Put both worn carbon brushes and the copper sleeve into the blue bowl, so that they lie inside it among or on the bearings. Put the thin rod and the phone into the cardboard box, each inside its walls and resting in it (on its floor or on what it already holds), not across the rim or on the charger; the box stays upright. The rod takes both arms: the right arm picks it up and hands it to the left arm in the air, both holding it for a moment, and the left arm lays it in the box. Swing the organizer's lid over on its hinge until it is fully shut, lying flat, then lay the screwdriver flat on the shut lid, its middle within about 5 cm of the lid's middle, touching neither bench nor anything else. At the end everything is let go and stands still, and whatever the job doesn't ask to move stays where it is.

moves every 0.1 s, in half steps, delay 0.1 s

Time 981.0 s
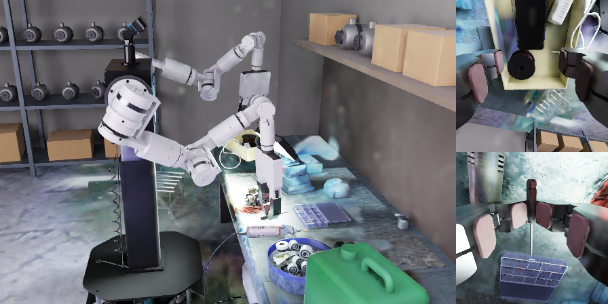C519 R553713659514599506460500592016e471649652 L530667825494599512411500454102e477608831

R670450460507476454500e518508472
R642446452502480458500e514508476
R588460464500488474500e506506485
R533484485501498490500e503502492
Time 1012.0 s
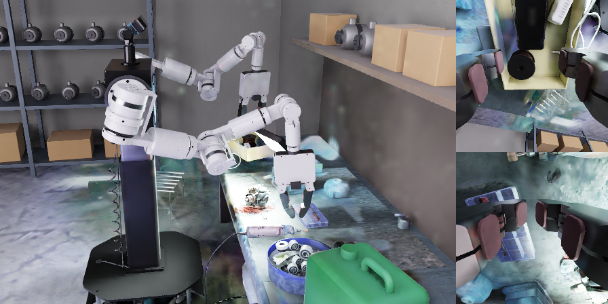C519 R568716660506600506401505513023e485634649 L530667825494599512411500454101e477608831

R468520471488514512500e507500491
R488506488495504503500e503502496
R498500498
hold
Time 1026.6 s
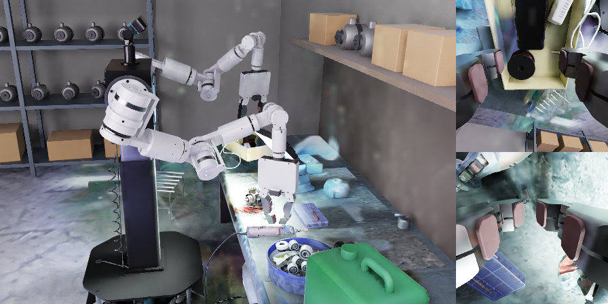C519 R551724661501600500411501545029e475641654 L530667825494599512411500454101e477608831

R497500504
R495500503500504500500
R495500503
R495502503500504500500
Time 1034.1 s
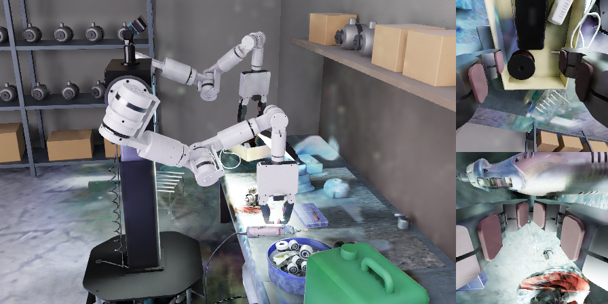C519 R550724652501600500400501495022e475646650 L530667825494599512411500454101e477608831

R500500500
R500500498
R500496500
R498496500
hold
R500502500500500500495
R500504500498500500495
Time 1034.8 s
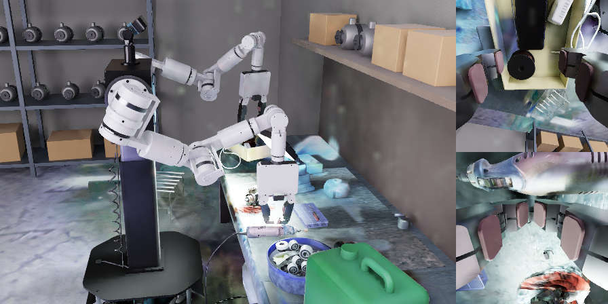C519 R550724652501600500400501495017e475645651 L530667825494599512411500454101e477608831

R500504500
R500504500
hold
hold
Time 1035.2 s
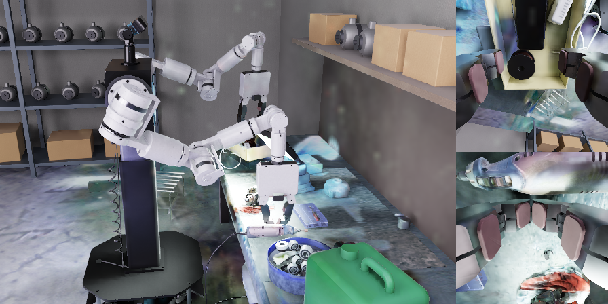C519 R550724652500600500400500495016e475644651 L530667825494599512411500454101e477608831

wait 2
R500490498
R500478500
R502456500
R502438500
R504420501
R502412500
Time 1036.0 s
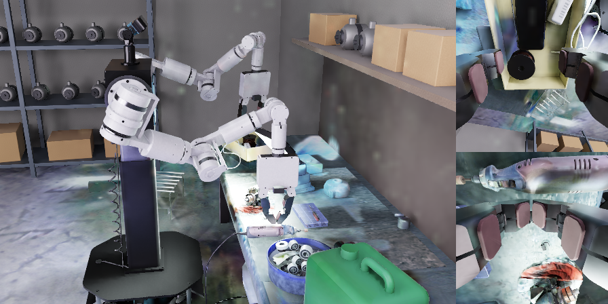C519 R549712652500600499400500495016e478640652 L530667825494599512411500454101e477608831

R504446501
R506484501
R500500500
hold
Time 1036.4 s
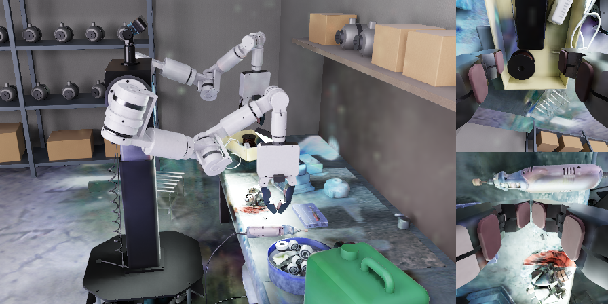C519 R550705652500600499400500495016e480637653 L530667825494599512411500454101e477608831

hold
R500512500500500500508
R500524500500500500508
R498528500
R498526500
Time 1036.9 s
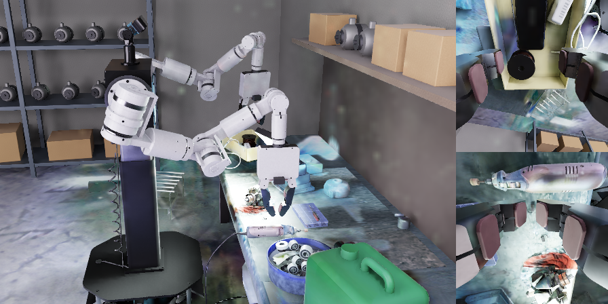C519 R550708652501600499400501495024e479638653 L530667825494599512411500454101e477608831

R498522500
R498520500
R500516500
R500514500
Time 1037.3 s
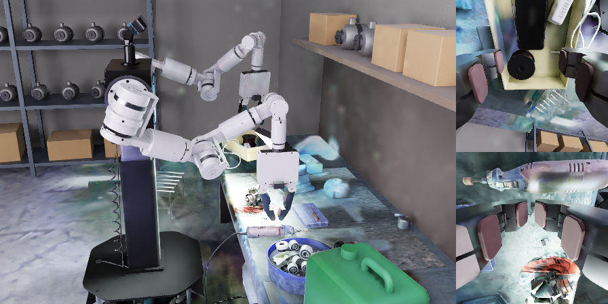C519 R549713652500600499400500495024e478640652 L530667825494599512411500454101e477608831

R500514500
R498514500
R498512500
R500512500
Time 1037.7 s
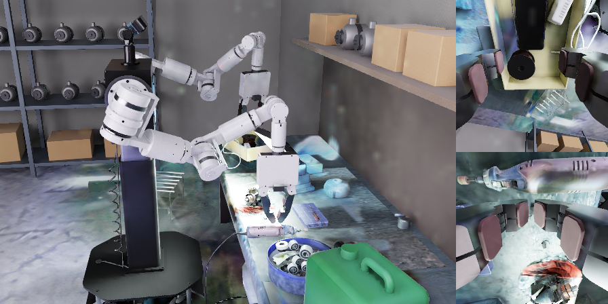C519 R549715652500600499400500495022e477641652 L530667825494599512411500454101e477608831

R500510500
R498510500
R500508498
R500508500
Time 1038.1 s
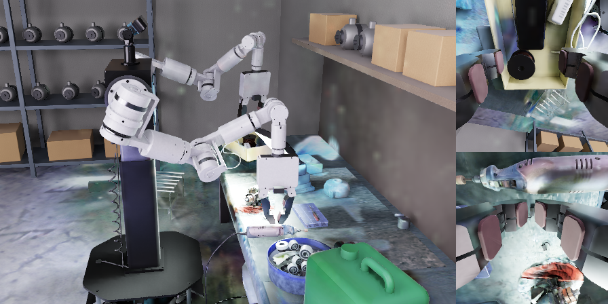C519 R550717652500600499400500495022e476642652 L530667825494599512411500454101e477608831

R500506500
R498506500
R500506500
R500506500
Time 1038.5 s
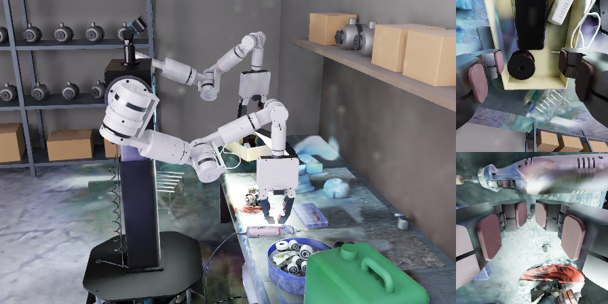C519 R550718652500600499400500495023e476643652 L530667825494599512411500454101e477608831

R500506500
R500506500
R498504500
R498504500
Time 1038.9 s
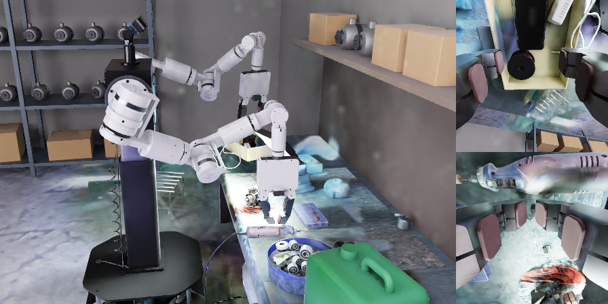C519 R549719652500600499400500495024e476643652 L530667825494599512411500454101e477608831

R500506500
R500506500
R500504500
R500504498
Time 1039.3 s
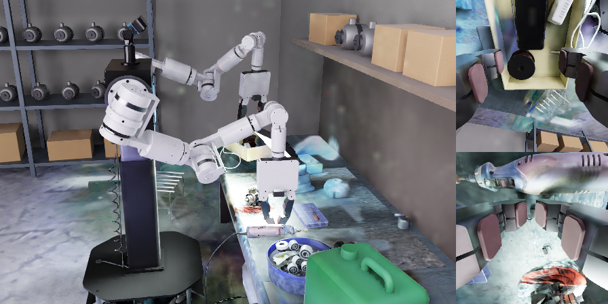C519 R550720652500600499400500495024e476643652 L530667825494599512411500454101e477608831

R500504498
hold
hold
hold
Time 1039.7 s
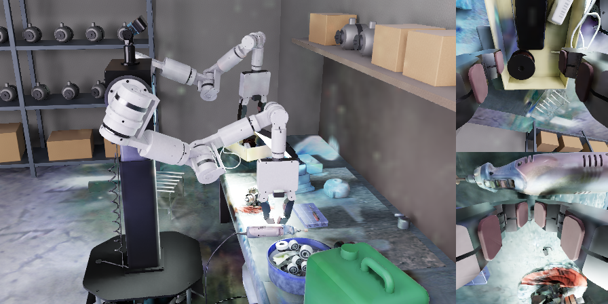C519 R550721652500600499400500495024e476644652 L530667825494599512411500454101e477608831

hold
hold
hold
hold
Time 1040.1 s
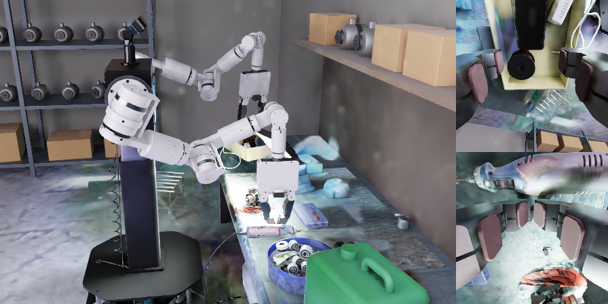C519 R550721652500600499400500495022e476644652 L530667825494599512411500454101e477608831

hold
hold
hold
hold
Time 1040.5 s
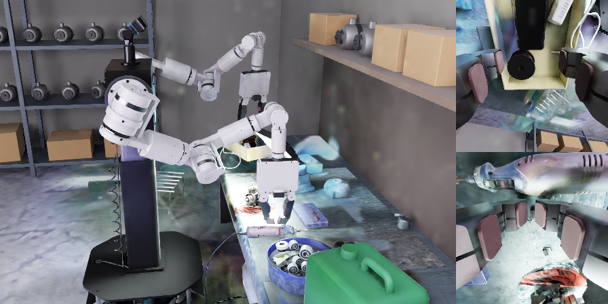C519 R550721652500600499400500495022e476644652 L530667825494599512411500454101e477608831

hold
hold
hold
hold
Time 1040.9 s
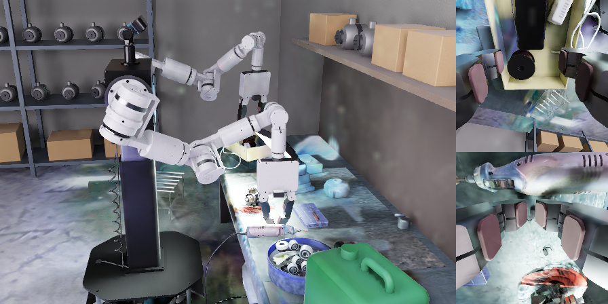C519 R550721652500600499400500495023e476644652 L530667825494599512411500454101e477608831

hold
hold
hold
hold
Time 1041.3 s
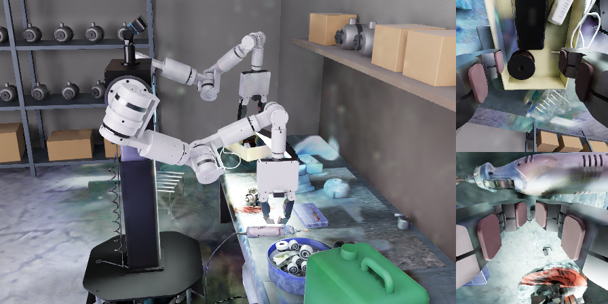C519 R550721652500600499400500495024e476644652 L530667825494599512411500454101e477608831

hold
hold
hold
hold
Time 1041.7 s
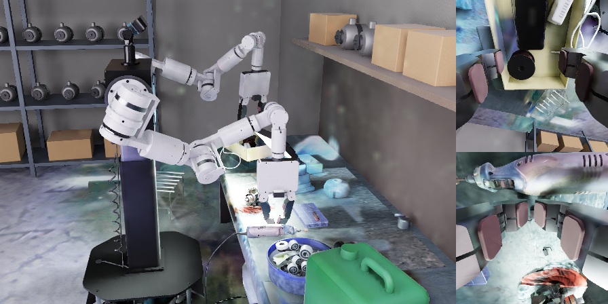C519 R550721652500600499400500495024e476644652 L530667825494599512411500454101e477608831

hold
hold
hold
hold
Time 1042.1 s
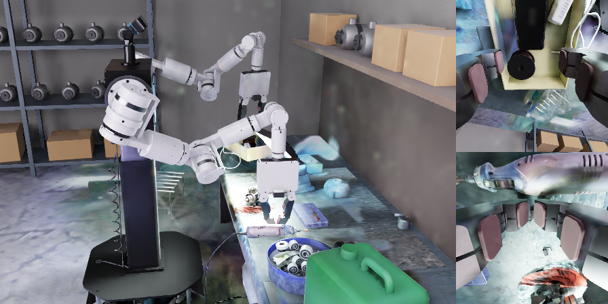C519 R550721652500600499400500495023e476644652 L530667825494599512411500454101e477608831

hold
hold
hold
hold
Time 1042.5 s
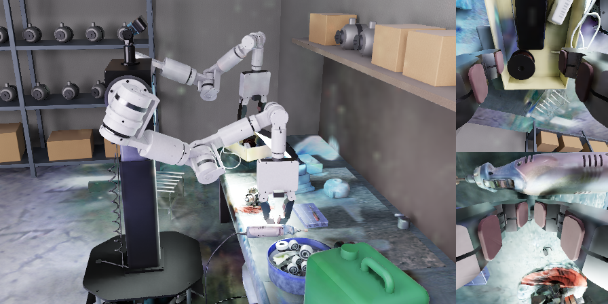C519 R550721652500600499400500495022e476644652 L530667825494599512411500454101e477608831

hold
hold
hold
hold
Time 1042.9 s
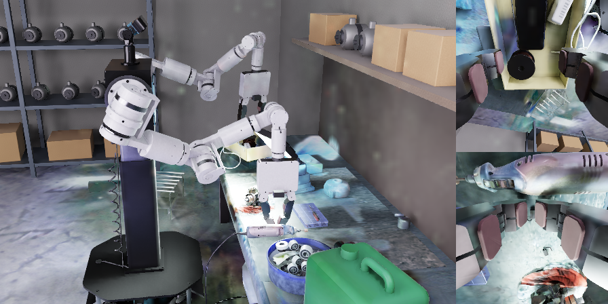C519 R550721652500600499400500495022e476644652 L530667825494599512411500454101e477608831

hold
hold
hold
hold
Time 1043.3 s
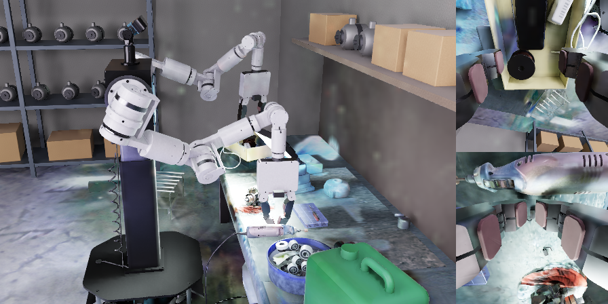C519 R550721652500600499400500495023e476644652 L530667825494599512411500454101e477608831

hold
hold
hold
hold
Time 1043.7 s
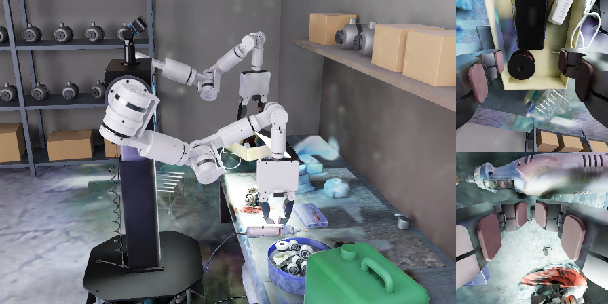C519 R550721652500600499400500495024e476644652 L530667825494599512411500454101e477608831

hold
hold
hold
hold
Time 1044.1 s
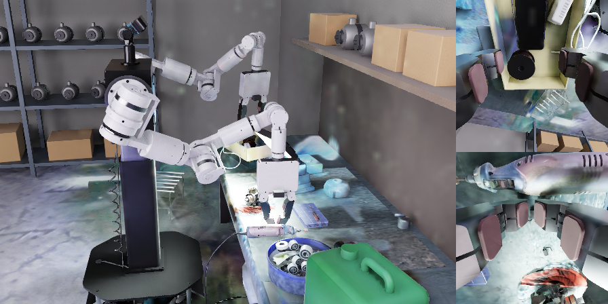C519 R550721652500600499400500495024e476644652 L530667825494599512411500454101e477608831

hold
hold
hold
R498502500
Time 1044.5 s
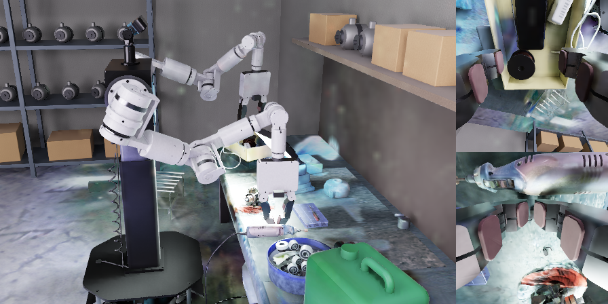C519 R550721652500600499400500495022e475644652 L530667825494599512411500454101e477608831

R498504500
R498506500
R498504500500502500500
R498504500
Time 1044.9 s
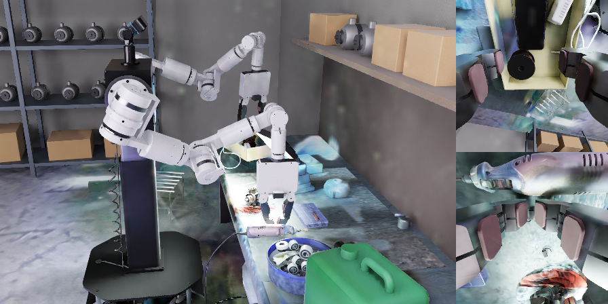C519 R549722652500600499400500495022e475644651 L530667825494599512411500454101e477608831

R500504500
R500506500
R498506500
R498504500
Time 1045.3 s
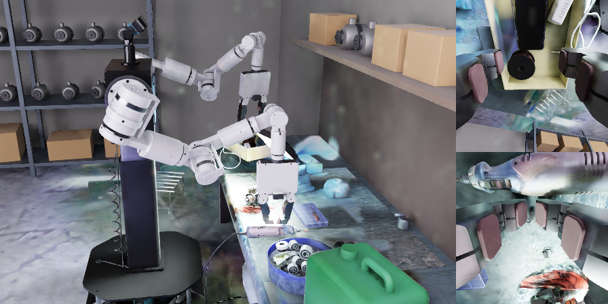C519 R549723652500600499400500496023e475645651 L530667825494599512411500454101e477608831

R500504500
R500504500
R500504500
R500504500
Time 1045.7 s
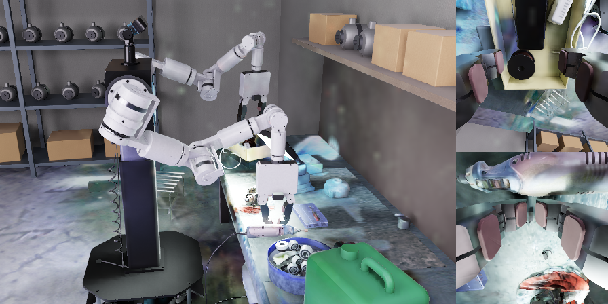C519 R549724652500600499400500496024e475645651 L530667825494599512411500454101e477608831

hold
hold
hold
hold
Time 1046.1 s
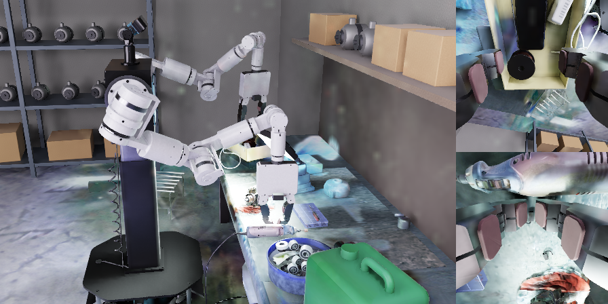C519 R549724652500600499400500496024e474645651 L530667825494599512411500454101e477608831

hold
hold
hold
hold
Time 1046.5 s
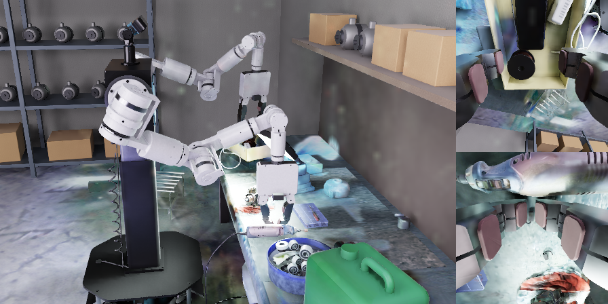C519 R549724652500600499400500496023e474645651 L530667825494599512411500454101e477608831

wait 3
R498502500500502500495
R500504500500502500495
R500504500
hold
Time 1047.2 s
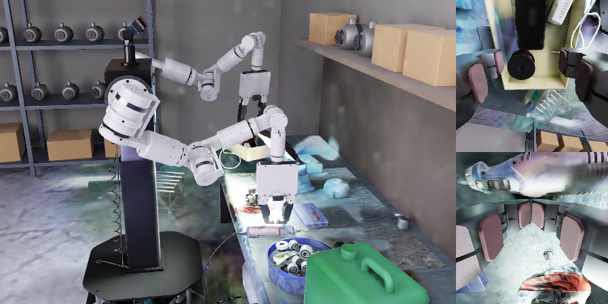C519 R549724652501600499400501497018e474645651 L530667825494599512411500454101e477608831

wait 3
R500492500
R500482500
R500478502
R502478502
R502488500
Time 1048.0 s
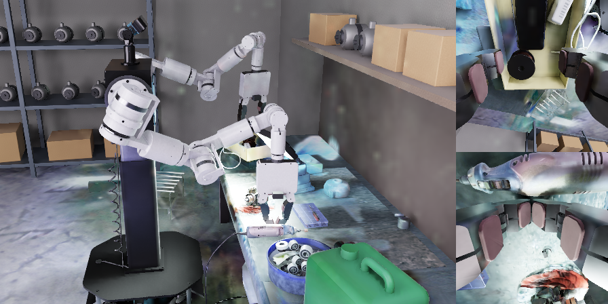C519 R549721652500600499400500496018e475644652 L530667825494599512411500454101e477608831

R502496500
hold
hold
R500464500
R500428500
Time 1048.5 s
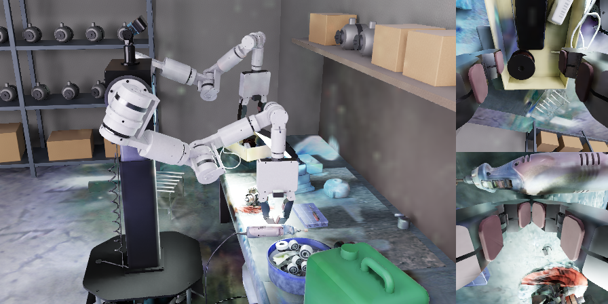C519 R548718652500600499400500497018e477642652 L530667825494599512411500454101e477608831

R504412501
R504412501
R504450501
R504486501
